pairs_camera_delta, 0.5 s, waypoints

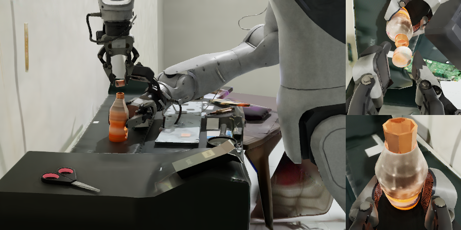R -135 19 1323, -57 41 -71, -81 -17 55, 52. L -131 -86 1296, 0 95 30, 98 -6 19, 24. Camera 511, 0 -95 -30

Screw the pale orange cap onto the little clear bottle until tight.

R: position x=+0 y=+0 z=+0 rotation rx=-0.3 ry=+0.0 rz=-0.6 grip=-18 | L: position x=+0 y=+15 z=+4 grip=-11
